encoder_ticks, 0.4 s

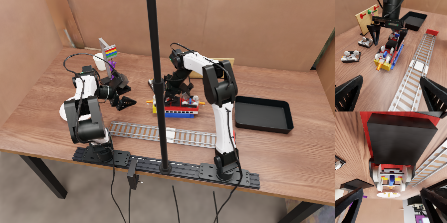R joints 34 117 95 -59 -29 112, 320 52 114, -12 49 -86, -97 -22 1, 84. L joints 23 59 42 -60 62 76, 217 184 193, 46 -76 -46, -86 -51 0, 85. Camera -472 -96 919, 65 11 -75, 17 -99 0
2429,3376,3128,1375,1722,3328,84,2315,2724,2520,1366,2750,2918,85

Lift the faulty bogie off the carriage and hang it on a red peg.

2439,3377,3112,1399,1731,3352,84,2315,2724,2520,1366,2750,2918,84
